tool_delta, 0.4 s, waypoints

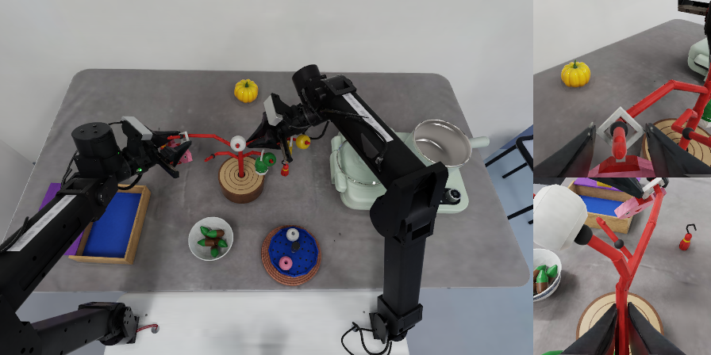R -11 567 389, -82 55 -17, -20 0 98, 8. L -178 558 387, 64 33 69, 74 -2 -67, 35. Camera 770, 4 89 46, 100 -4 0

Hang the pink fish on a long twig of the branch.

R485501505500494502492 L500500500500500500491
